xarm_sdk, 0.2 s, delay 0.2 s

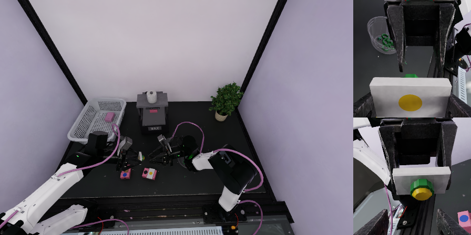R 197 34 203, -26 97 4, 84 25 -48, 39. L 195 90 210, 9 -92 -38, -85 -27 46, 53. Camera -113 -54 847, 65 -4 -76, -4 -100 2
right.set_servo_cartesian([196.8, 33.8, 202.8, -85.3, -61.3, 10.8])
right.set_gripper_position(361)
left.set_servo_cartesian([194.7, 90.0, 210.0, 129.4, -53.4, -27.9])
left.set_gripper_position(494)

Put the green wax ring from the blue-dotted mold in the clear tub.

right.set_servo_cartesian([201.0, 52.9, 208.5, -85.0, -62.6, 9.2])
right.set_gripper_position(352)
left.set_servo_cartesian([193.9, 88.3, 214.1, 128.3, -54.4, -27.9])
left.set_gripper_position(391)
